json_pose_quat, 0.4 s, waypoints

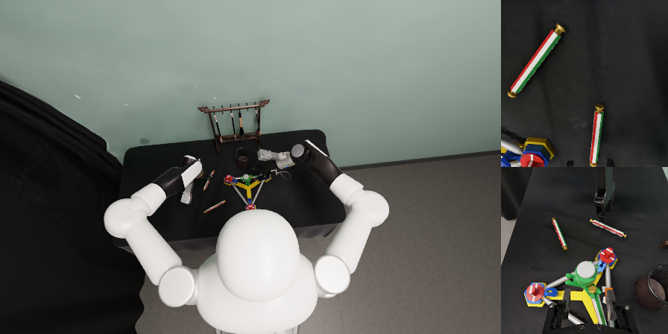R 483 -33 199, -4 79 -61, 100 5 0, 46. L 523 233 86, 19 -14 -97, 36 93 -6, 43. Camera 0 -2 1267, 44 0 -90, -5 -100 -2
{"right": {"position": [0.483, -0.033, 0.199], "rotation": [0.321, -0.619, -0.649, -0.304], "gripper": 0.046}, "left": {"position": [0.523, 0.233, 0.086], "rotation": [0.108, 0.179, 0.977, -0.050], "gripper": 0.043}}

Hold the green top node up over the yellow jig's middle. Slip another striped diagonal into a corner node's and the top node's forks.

{"right": {"rotation": [0.321, -0.619, -0.650, -0.303], "gripper": 0.047}, "left": {"position": [0.530, 0.242, 0.065], "rotation": [0.129, 0.217, 0.967, -0.029], "gripper": 0.044}}
